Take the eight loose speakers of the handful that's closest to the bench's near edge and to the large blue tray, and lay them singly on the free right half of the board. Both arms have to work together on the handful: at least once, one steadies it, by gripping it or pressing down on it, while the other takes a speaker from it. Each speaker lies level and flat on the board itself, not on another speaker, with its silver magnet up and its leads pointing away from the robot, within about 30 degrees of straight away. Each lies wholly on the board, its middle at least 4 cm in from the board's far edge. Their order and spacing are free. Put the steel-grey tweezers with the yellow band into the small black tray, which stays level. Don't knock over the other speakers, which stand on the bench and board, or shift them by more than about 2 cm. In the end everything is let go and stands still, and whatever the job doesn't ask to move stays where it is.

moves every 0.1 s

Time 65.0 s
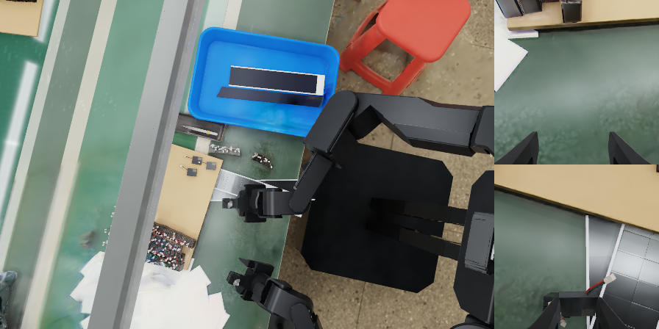C587 R490767233445583495500505600023e558722294 L491762189441577525538499592045e546705111

R447513562504507471500
R453521549504508480500
R461530532503507488500
R474532518502505493500
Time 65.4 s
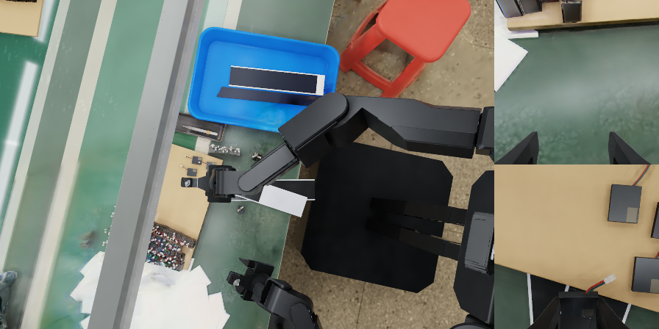C587 R471774247470595498503503600023e547708288 L491762189441577525538499592045e546705111

R484531518503505496500
R488521517503505498500
R492515514502504498500
R496511513502503498500
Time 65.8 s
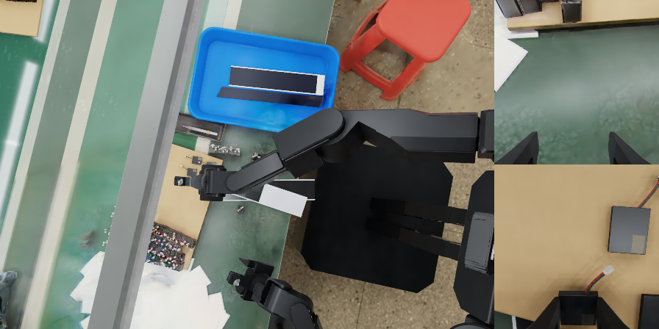C587 R466780248471596499505502600023e545707280 L491762189441577525538499592045e546705111

R499507514502503499500
R501505511502503499500
R502505510
R502505510
